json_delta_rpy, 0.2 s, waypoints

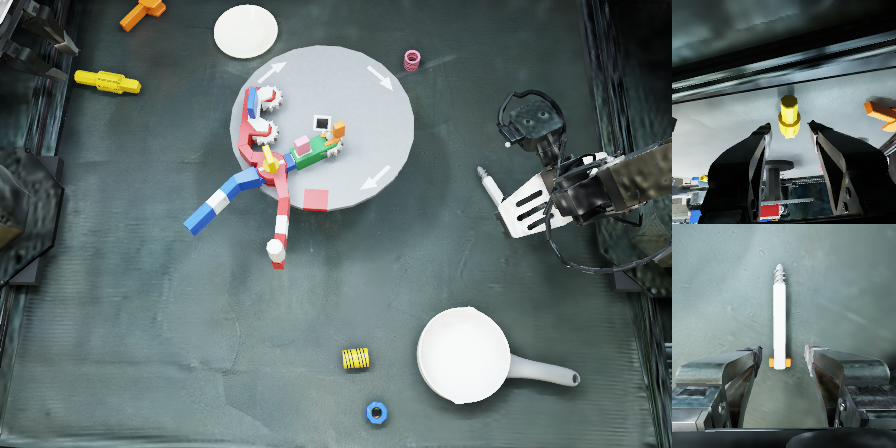R 15 -267 46, 27 14 -95, 47 -88 0, 37. L 229 383 50, -10 -50 -86, 98 -20 1, 34. Camera -263 -23 776, 33 1 -95, 2 -100 0

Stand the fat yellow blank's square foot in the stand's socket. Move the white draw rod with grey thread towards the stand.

{"right": {"position": {"x": -0.9, "y": 1.8, "z": 1.0}, "rotation": {"roll": 0.5, "pitch": 0.1, "yaw": 0.0}, "grip": 0.58}, "left": {"position": {"x": -0.4, "y": 0.2, "z": -0.1}, "rotation": {"roll": -0.1, "pitch": 0.0, "yaw": -0.3}}}
